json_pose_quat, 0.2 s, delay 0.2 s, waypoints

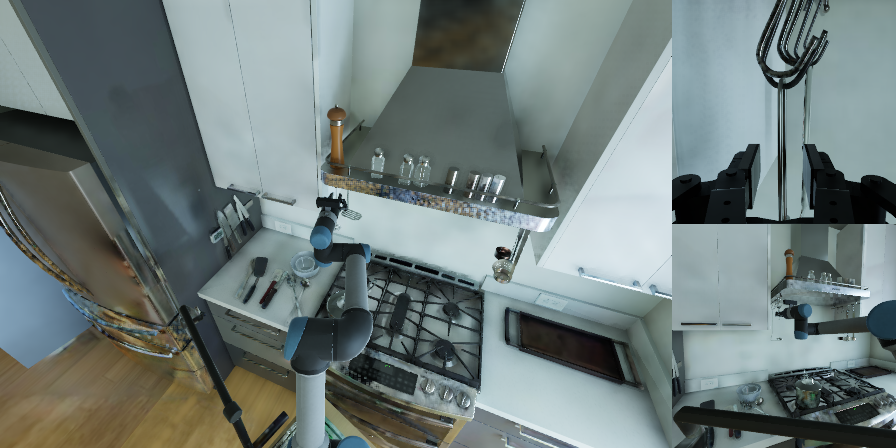R 745 374 638, 98 19 -1, 19 -98 0, 27. Camera -266 -50 1365, 72 30 -63, 39 -92 0
{"arm": {"position": [0.745, 0.374, 0.638], "rotation": [0.067, -0.706, -0.071, -0.702], "gripper": 0.027}}

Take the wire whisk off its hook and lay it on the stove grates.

{"arm": {"position": [0.744, 0.373, 0.638], "rotation": [0.071, -0.704, -0.074, -0.703], "gripper": 0.000}}
